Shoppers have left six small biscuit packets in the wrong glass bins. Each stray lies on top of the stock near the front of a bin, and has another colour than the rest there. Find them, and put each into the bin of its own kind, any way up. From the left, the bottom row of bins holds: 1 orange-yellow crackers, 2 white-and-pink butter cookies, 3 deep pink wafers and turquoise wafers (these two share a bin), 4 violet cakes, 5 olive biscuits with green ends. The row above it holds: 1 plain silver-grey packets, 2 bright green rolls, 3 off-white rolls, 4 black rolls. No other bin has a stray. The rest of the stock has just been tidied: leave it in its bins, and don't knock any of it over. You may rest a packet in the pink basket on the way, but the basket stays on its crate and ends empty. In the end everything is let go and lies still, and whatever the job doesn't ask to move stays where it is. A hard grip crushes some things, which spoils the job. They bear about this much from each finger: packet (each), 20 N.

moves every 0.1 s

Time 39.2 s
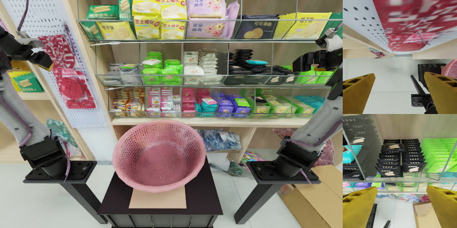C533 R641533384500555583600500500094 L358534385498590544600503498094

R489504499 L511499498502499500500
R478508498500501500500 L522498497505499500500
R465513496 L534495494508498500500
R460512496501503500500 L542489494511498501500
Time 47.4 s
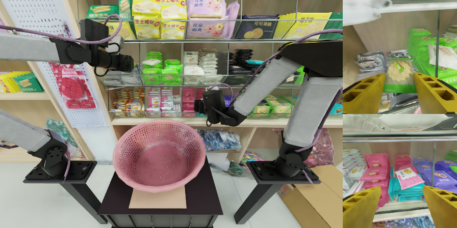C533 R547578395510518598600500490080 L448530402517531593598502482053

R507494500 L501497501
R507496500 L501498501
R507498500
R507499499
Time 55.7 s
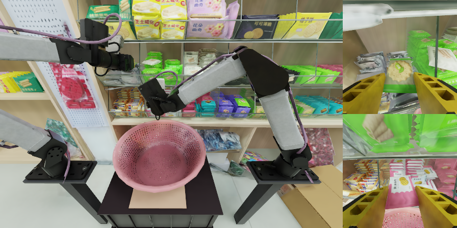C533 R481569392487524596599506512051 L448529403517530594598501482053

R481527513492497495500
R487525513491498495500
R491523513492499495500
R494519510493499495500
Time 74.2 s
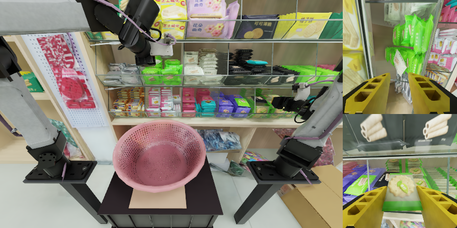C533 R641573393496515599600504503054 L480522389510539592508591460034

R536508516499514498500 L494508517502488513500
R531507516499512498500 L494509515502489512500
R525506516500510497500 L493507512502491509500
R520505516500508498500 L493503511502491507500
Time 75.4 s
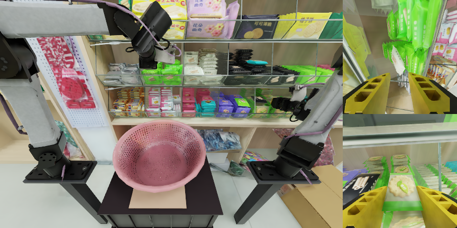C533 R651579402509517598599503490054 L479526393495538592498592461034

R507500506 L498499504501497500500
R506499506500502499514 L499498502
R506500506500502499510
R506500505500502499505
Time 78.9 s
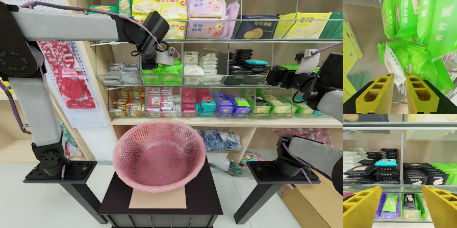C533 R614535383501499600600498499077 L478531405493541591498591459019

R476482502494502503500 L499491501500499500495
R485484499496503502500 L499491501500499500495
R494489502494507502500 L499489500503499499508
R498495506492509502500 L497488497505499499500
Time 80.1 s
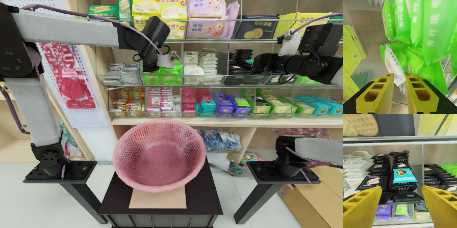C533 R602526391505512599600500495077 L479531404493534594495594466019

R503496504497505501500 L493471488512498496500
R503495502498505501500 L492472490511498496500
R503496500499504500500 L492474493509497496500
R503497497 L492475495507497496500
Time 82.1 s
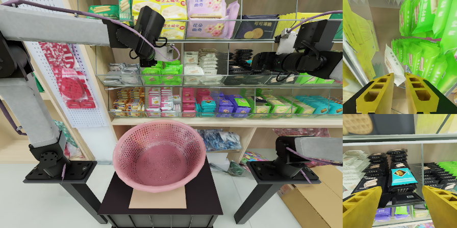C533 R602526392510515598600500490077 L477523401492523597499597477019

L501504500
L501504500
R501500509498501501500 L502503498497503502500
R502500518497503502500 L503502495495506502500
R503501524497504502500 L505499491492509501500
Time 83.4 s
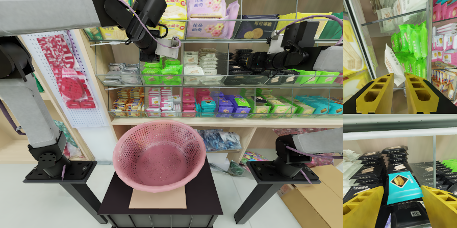C533 R603528402512520597599502487069 L488520388517542589486591460019

R502499506503501499495 L532504472495514502500
R502500506503501499495 L536507478497511503500
R502501506503501499495 L539508480498510503500
R502504505502501499495 L543506486500509502500
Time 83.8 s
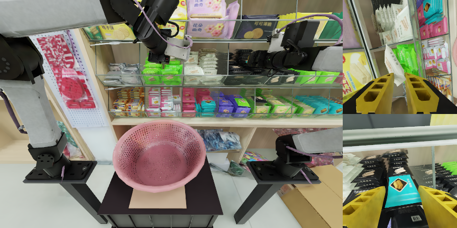C533 R603526403513517598599503487062 L500521381527544586480589460019

R502506504501501499495 L543504491502507501500
R502508503500501499495 L541502496503505500500
R501508501499501499495 L541502506505503499500
R501507498498501499495 L539502515506500498500
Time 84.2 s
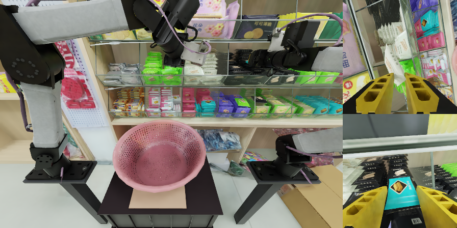C533 R603525404513515598599503486055 L514524379531543585478590462019

R500504496498500499495 L537501522507498497500
R500501494498500499495 L531501526508496496500
R499500493498500499495 L523500526508495496500
R499499494498500499495 L515498525508495497500
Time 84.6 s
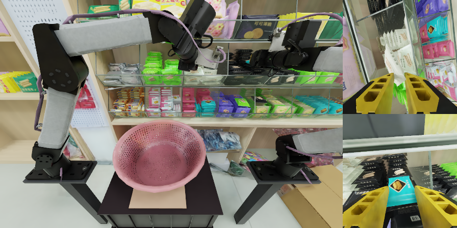C533 R603525403513515598599503486048 L525527384531538587481592467019

R500498495498501499495 L510494525508494496500
R499497495 L506493523507494497500
R499496496 L504494518506496497500
R499497496 L502496515505496498500
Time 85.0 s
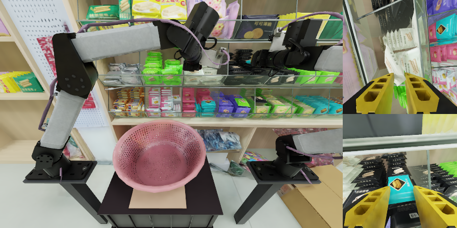C533 R604526402514517598599502485044 L528526389528532590485594471019

R499497497 L501498514504496499500
R498497498 L502502516504496499500
R498497498 L502504517504496499500
R498497498 L501503517504495499500
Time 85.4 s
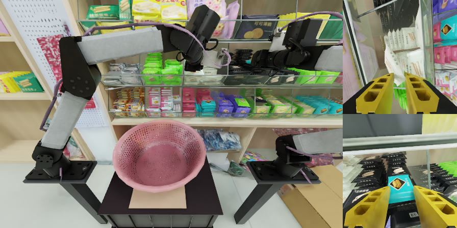C533 R603526402514517597599502485044 L529527391527530592488595473019

R499496498 L500502515503496499500
R500497499 L500501512502497500500
L498499509
L497497508
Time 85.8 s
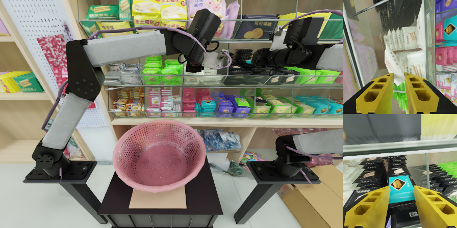C533 R603524401514517598599502485044 L530528393525529592489596473019

L497498507
L497498507
L497498506
L498500505
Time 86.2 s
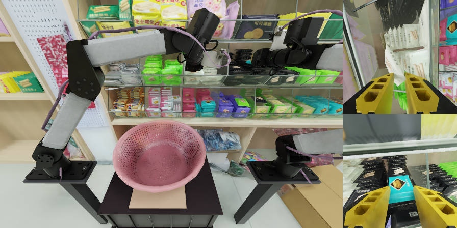C533 R603525401514517598599502485044 L529527394524528593489596474019

L500501502
hold
L502502499
L501502499
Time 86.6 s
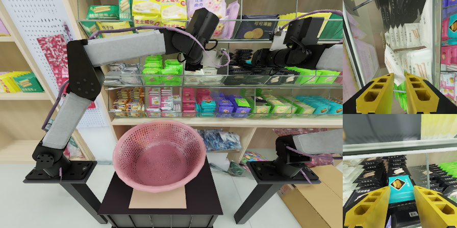C533 R603525401514517598599502485044 L529527395524528593489596474019

L501502499
L501502499
L501502499
L501502499
L501502499
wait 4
R500500500500499500528
R500500500500499500528
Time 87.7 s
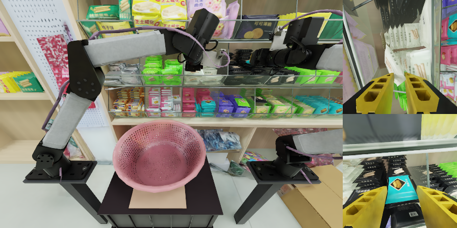C533 R603525401514517598599502485064 L529527395524528593489596474019

R499500500500499500515
hold
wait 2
R499506503500502500500
R498512506499505500500
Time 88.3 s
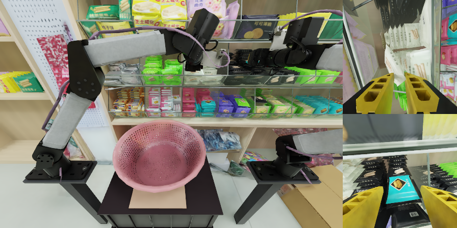C533 R603525402514517598599502486071 L529527395524528593489596474019

R499516510498505501500
R502519512498505501500
R505515508499505501500
R504509506502504501495
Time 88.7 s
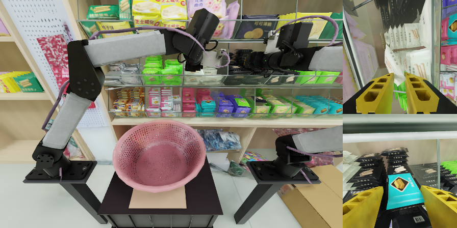C533 R602528404516519597599500483070 L529527395524528593489596474019

R504505505504503501495
R503504504504502501495
R503504503502502501495
R502504502501502501495
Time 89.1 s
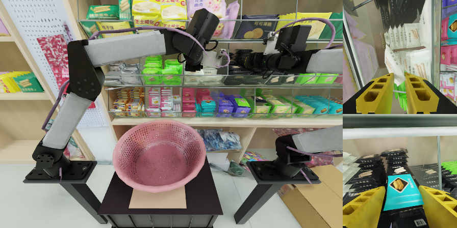C533 R602528405517516597599501483063 L529527395524528593489596474019

R502504501501502501495
R502504501500502501495
R503505501500502501495
R503505501
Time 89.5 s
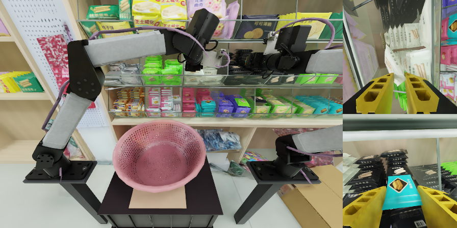C533 R603528406517515597598501483058 L529527395524528593489596474019

R502505500
R501505500
R501505500499501501495
R501505500498501500508
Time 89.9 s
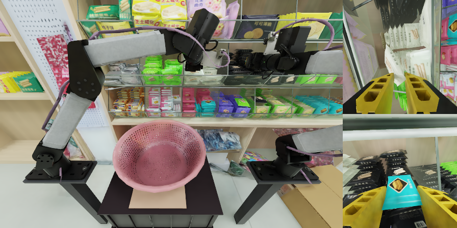C533 R603528406518514597598502482058 L529527395524528593489596474019

R501505500
R501505500
R501505500
R500501497
R499497494
R498494491
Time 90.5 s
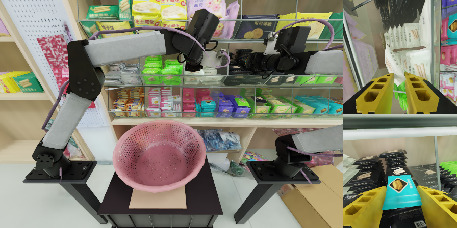C533 R603528405519514597598502481058 L529527395524528593489596474019

R498491488
R497491490
R496491493
R496492496
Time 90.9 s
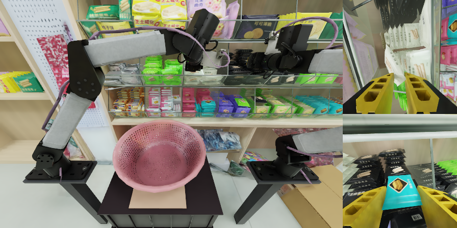C533 R603528404520516597598501480058 L529527395524528593489596474019

R497492497
R497492497
R497492497
R497492497
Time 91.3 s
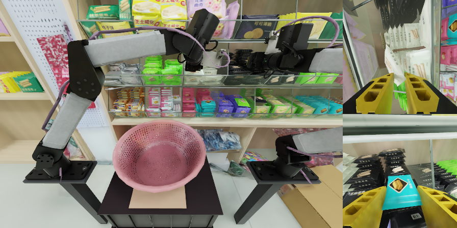C533 R603528403520517596598501480058 L529527395524528593489596474019

R497492498
R497493499
R497493500503498501500
R497493501503499501500
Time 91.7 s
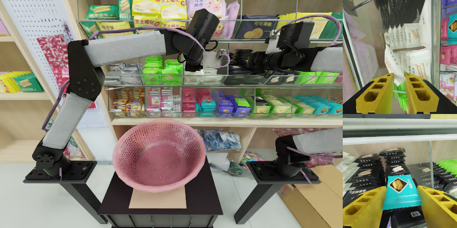C533 R603528402519518596598501480058 L529527395524528593489596474019

R498493501503499501500
R499494501503499501500
R500494501
R501494501
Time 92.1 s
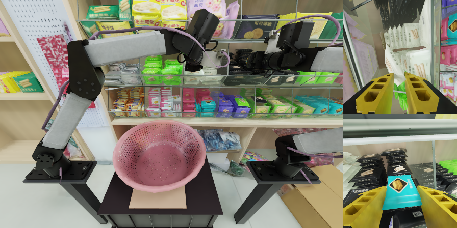C533 R602528403518518597598501482058 L529527395524528593489596474019

R502494501
R502495500
R501496500
R501498500
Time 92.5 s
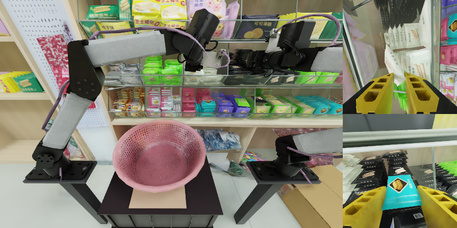C533 R602526403517516597598502482058 L529527395524528593489596474019

hold
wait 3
L497501504498502501500
L495503508495503501500
R495495491502501499500 L493505512492505502500
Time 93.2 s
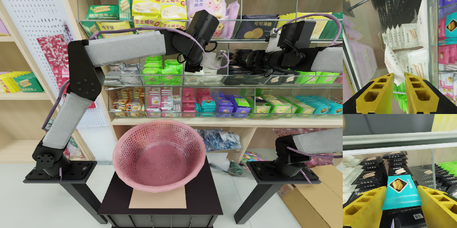C533 R602526403517515597598502482058 L529529395524530592487595472019

R490488482505502499500 L491504516491506502500
R483486471507502499500 L493500515493505500500
R480492465507503499500 L497500511495504499500
R481502465505504499500 L501501507496504499500
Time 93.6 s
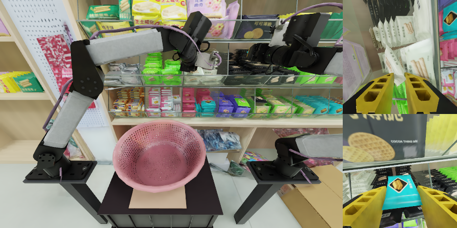C533 R594517393514504599599505486058 L526531400525537589483593466019

R483514467503505498500 L503498504498504498514
R484519468502505497500 L503495503499503498510
R485522467501505496500 L502494502499502498500
R493517477500506496500 L501495501
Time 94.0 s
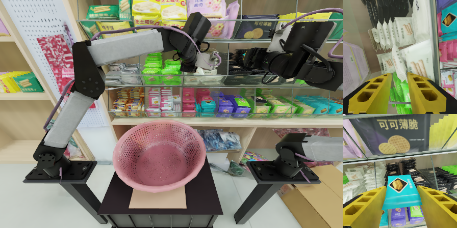C533 R585519382510498600599508491058 L526532401526538589483592465029

R494521480499506496500 L501495501
R491527481498505496500 L501495501
R482536477497502494500 L501495501
R488529483497503494500 L500495502
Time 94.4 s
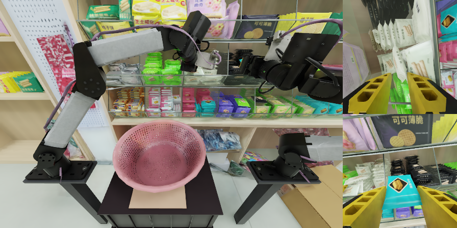C533 R578525375507497600599508493058 L527531401528539588483592465029

R492530487497505495500 L499498497
R491533490497505496500 L499502492
R483542489496503495500 L498505487
R485536492496502494500 L497500487
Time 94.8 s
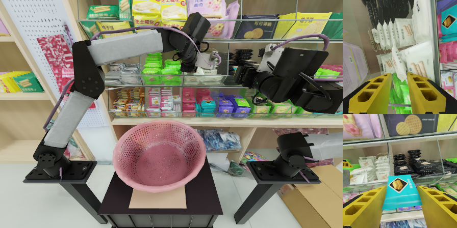C533 R573533371507499600600506493058 L527532401528538588484592465029

R486536495496503496500 L495500483
R486537497496503498500 L495501478
R481545498496502497500 L494502474
R485538498496502496500 L494500477
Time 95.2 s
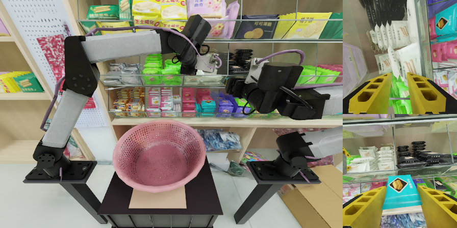C533 R567543371508502600600503492058 L526534397528539588483592464029

R486537502497502497500 L489492477500501499500
R485535506497502499500 L482485476500500497500
R482541509496502499500 L477479472500500496500
R487534507497502498500 L482475477501500495500
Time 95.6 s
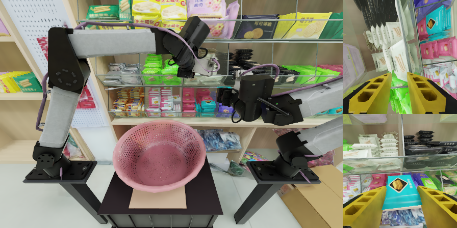C533 R560553373508506599600500492058 L523535391528542586482591462029

R488531512497502499500 L475470480500500493500
R488526519497503501500 L465470483499500493500
R484531526496504500500 L456471483497501492500
R485521519497502500500 L466473486498501492500
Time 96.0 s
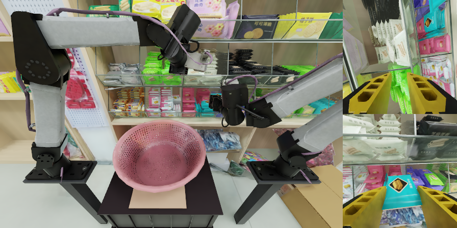C533 R556563379513510599599497487058 L514530386531542585485591461029

R486516522498501502500 L465476489497501492500
R488516526499502502500 L461484493496500493500
R487522533498503500500 L454491493495500494500
R490519523 L464489493496500495500
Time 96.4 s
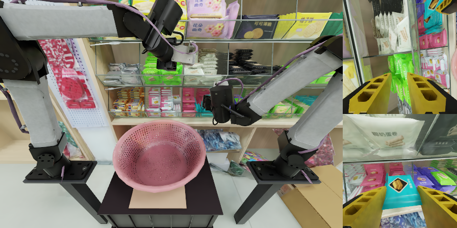C533 R553568388517511598599499483058 L503526384533544583490589456029

R493515518499501499500 L463487492497501494500
R497513516499501499500 L462490492496501493500
R498517520498503498500 L453495492495500494500
R499515514498502497500 L465491494497500494500
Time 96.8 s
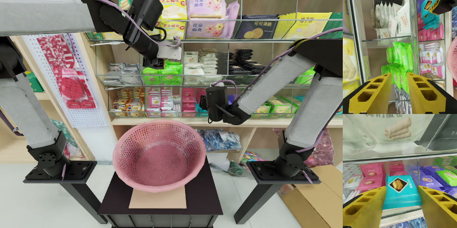C533 R552571394519512597598501481058 L491524384534547582494588452029

R500514513498501497500 L465491493498500494500
R502514512498501496500 L463496492497501494500
R503517516498501496500 L455500493496500495500
R502515511497500495500 L465495494497500495500
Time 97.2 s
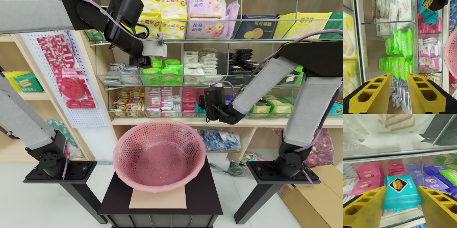C533 R553574398521512597598502478058 L480524383535548581498586449029

R502513510498499495500 L466494492498500494500
R502512509498499495500 L464499491497501494500
R504514512498499495500 L456504491496500494500
R503513509497499495500 L466499492498500495500
